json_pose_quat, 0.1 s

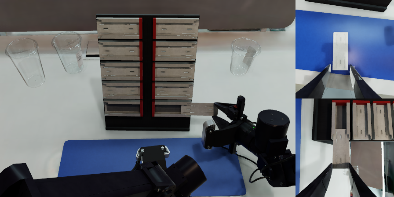R 487 -179 81, 83 47 -29, 33 0 94, 38. L 301 -4 16, 48 7 -87, 12 -99 -1, 52. Camera 8 10 708, 64 0 -77, -1 -100 -1
{"right": {"position": [0.487, -0.179, 0.081], "rotation": [0.257, 0.463, 0.657, 0.536], "gripper": 0.038}, "left": {"position": [0.301, -0.004, 0.016], "rotation": [0.021, -0.966, -0.058, -0.251], "gripper": 0.052}}

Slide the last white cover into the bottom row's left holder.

{"right": {"position": [0.487, -0.165, 0.080], "rotation": [0.256, 0.464, 0.658, 0.536], "gripper": 0.027}, "left": {"position": [0.301, -0.004, 0.015], "rotation": [0.020, -0.966, -0.058, -0.252]}}
